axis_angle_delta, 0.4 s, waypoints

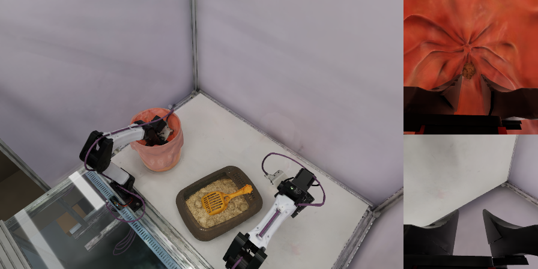R 407 -336 215, 47 -2 -88, 87 -19 46, 51. L 218 341 60, 24 4 -97, 15 -99 0, 42. Camera -155 -346 1200, 44 42 -79, 69 -72 0

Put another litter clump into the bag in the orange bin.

right rotation: 0.12 -0.99 -0.04 0.1; gripper: 5.1
left position: -0.4 -0.5 14.6; rotation: 0.18 -0.97 -0.14 4.0; gripper: 4.3
